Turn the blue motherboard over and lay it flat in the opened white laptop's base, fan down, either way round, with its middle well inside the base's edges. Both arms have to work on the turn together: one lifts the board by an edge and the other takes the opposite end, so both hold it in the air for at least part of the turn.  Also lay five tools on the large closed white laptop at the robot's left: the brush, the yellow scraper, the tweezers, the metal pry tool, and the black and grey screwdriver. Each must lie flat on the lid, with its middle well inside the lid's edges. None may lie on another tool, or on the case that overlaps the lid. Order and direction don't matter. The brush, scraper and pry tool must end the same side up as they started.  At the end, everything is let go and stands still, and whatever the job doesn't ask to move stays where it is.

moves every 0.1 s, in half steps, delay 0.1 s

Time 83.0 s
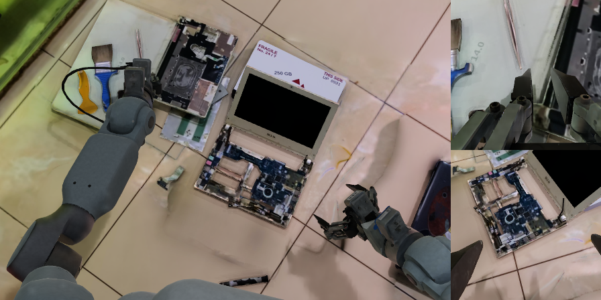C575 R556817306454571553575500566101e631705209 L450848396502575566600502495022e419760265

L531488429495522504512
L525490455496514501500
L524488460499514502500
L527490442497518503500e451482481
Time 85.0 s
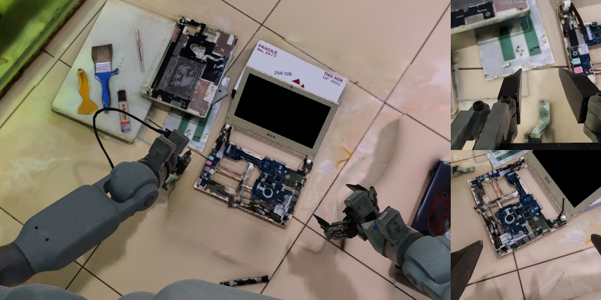C575 R556817306454571553575500566101e631705209 L474842344527583550583507444036e389747252

L535496427495522504500
L525494455497514503500
L524496454497514503500
L525498443497518503500e487480518
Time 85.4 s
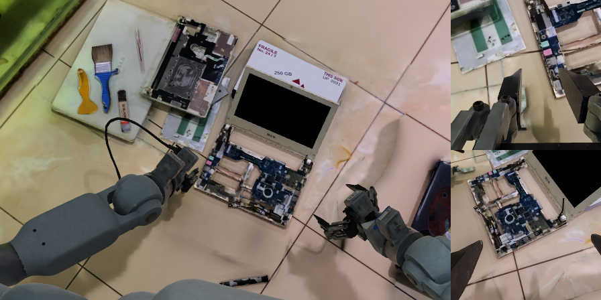C575 R556817306454571553575500566101e631705209 L479842332530585544575507434036e385743255

L533498428496522501500e486478523
L521496457499514502500
L522496454497514503500
L526496445497518503500
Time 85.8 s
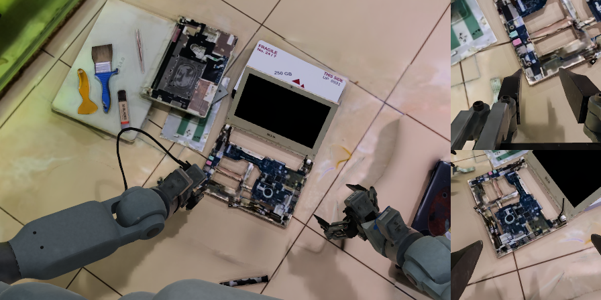C575 R556817306454571553575500566101e631705209 L484842321533586538567507426036e383740257

L533498428494520502500e496488522
L520498453496512501500e495486526
L521498457499514502500
L526498445499518502500
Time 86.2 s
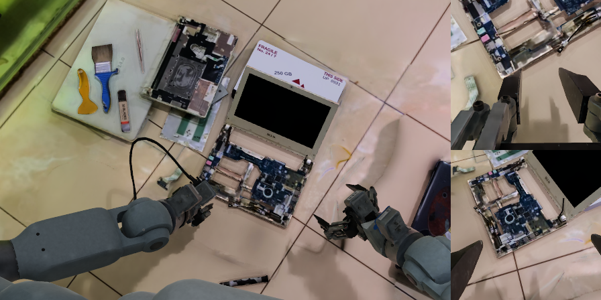C575 R556817306454571553575500566101e631705209 L489842311536588533559506419036e383739260

L533500426495522504500
L525498451496514501500e505494526
L527498455496514501500e506494529
L524500445497518503500
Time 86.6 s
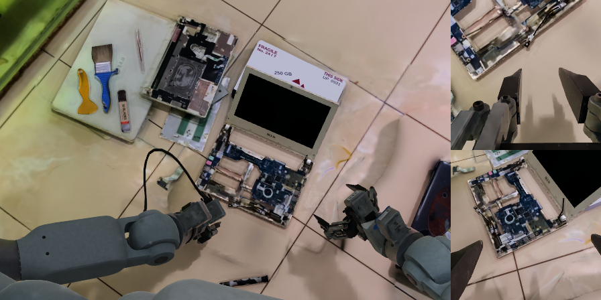C575 R556817306454571553575500566101e631705209 L494842300537589526549505413036e384739263

L531502429497520503500
L524500452496514501500
L524500452496514501500e513498532
L526502445497518503500e519500538
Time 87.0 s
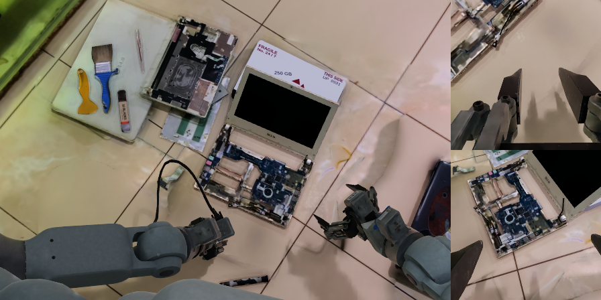C575 R556817306454571553575500566101e631705209 L498843289538590520539504408036e386740265

L533502426497522503500
L522500454499514502500
L521504457496512501500
L521506457497514503500e525502537
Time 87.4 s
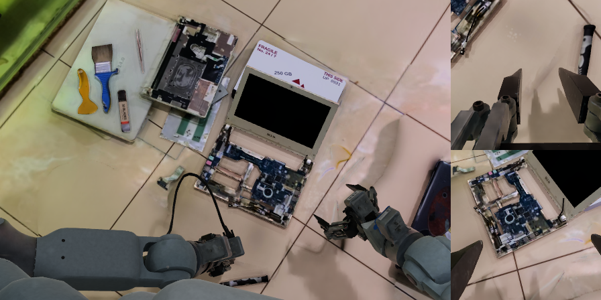C575 R556817306454571553575500566101e631705209 L503843279538591514528503404036e390741270

L521508450497514503500e529500544
L515506465501512502500
L510508470498510501500
L507506481498506501500e517496529
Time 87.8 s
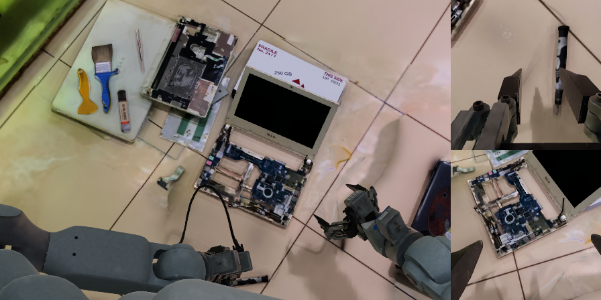C575 R556817306454571553575500566101e631705209 L507845270538592509520501402036e395742276

L505506488499506502500e521492538
L505508490501506502500
L504510486501506502500
L502510487e521494529
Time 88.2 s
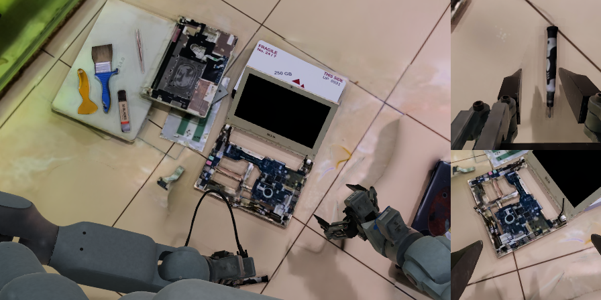C575 R556817306454571553575500566101e631705209 L509846267538592507516501401036e398741281

L502508487498504501500e524490539
L504508491500506500500
L502508493
L502504493e514494519
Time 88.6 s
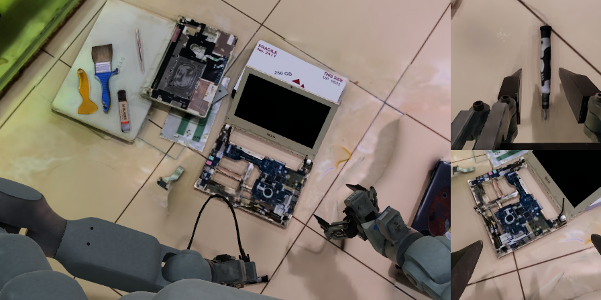C575 R556817306454571553575500566101e631705209 L509847265538592506514500401036e401740285

Le512492519
hold
hold
hold
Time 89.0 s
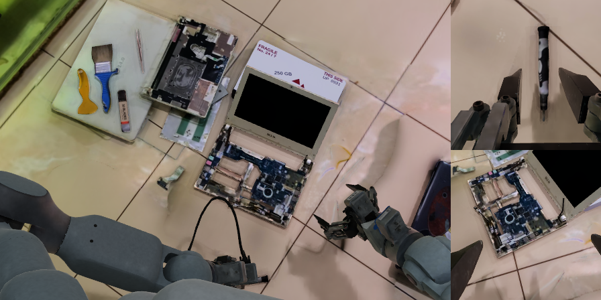C575 R556817306454571553575500566101e631705209 L510848265538592506514500401036e403740287

hold
L495528491499502502500
L491556482
L487570483
L487572485499502502500e534514509
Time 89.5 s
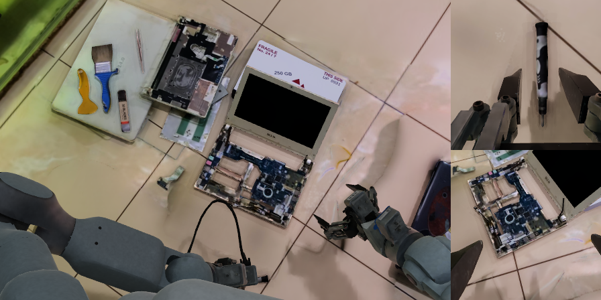C575 R556817306454571553575500566101e631705209 L510852264538592505513500401036e405741287

L496554495e535508515
L499540504
L499524504
L500516500
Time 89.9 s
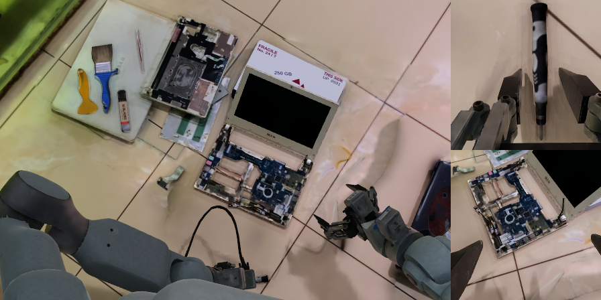C575 R556817306454571553575500566101e631705209 L509863262537593504512500401036e410744288

L498512494
L500508494e517498514
L498506494498502501464e518494518
L498504501501502502464
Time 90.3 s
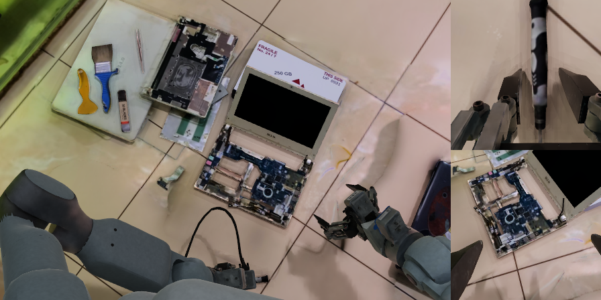C575 R556817306454571553575500566101e631705209 L509866262537593504512499401031e413744289

L497502503501500502475
L498502499500500500487
L498486499500500500487
L498470499500500500487
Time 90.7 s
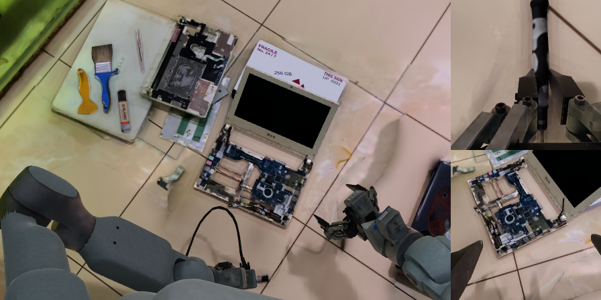C575 R556817306454571553575500566101e631705209 L510866262537593504512500401014e414744290

L492448515500490500490
L487436533500482500490e467466516
L478444548499480498490e464460519
L479456556499482498490
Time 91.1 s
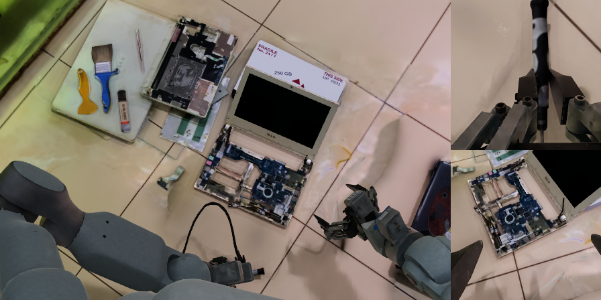C575 R556817306454571553575500566101e631705209 L507857267536593507520500402014e408739292

L467468559500480500490
L484476540499488498490
L482482540499486498490
L477480550500482500490
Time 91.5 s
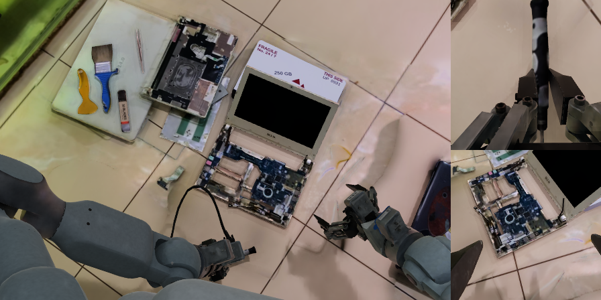C575 R556817306454571553575500566101e631705209 L502851276535593511531499405014e402733293

L465478568500480500490e471466506
L481484543500488500490e484472511
L480488545502488499490
L474488547500484500490
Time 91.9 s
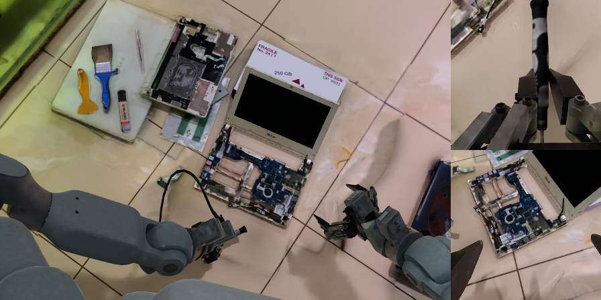C575 R556817306454571553575500566101e631705209 L497848287533593515542500409014e397728294

L465484566500480500490
L482486545500488500490
L480490545500486500490
L472490554500482500490
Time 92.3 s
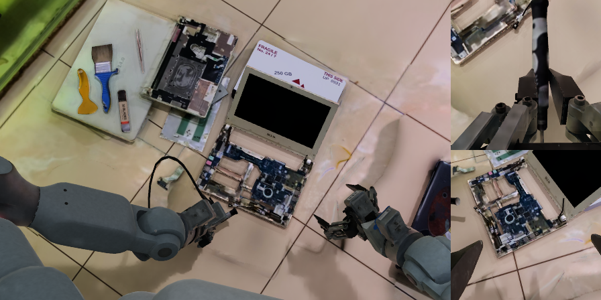C575 R556817306454571553575500566101e631705209 L492846296532593518551500414014e394724293

L463488573502480499490
L478492548500488500490
L476494546500486500490
L472494554500482500490
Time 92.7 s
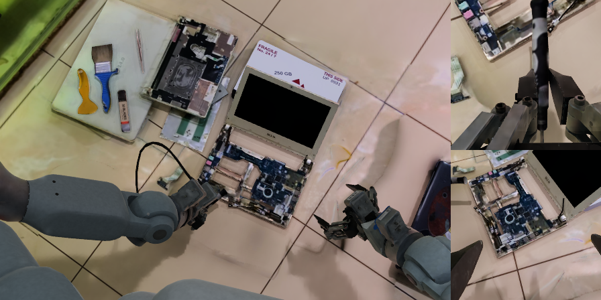C575 R556817306454571553575500566101e631705209 L486844307529593521561499421014e390721293

L461492574502480499490
L476492548502488499490
L475494549500486500490
L472494554498482501490
